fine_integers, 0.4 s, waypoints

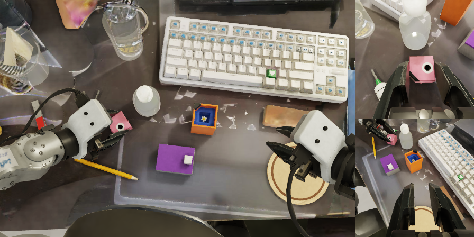R 225 -137 144, 35 69 -63, 89 -45 0, 21. L 238 129 32, 53 -60 -60, -75 -66 0, 35. Camera 100 0 729, 23 3 -97, 14 -99 0
22546,-13723,14373,-21264,-13011,-10020,2100,23836,12907,3151,22982,-10465,11494,3487

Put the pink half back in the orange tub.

22540,-13717,14358,-21256,-13007,-10018,2048,23062,12213,6859,22639,-11005,11248,0
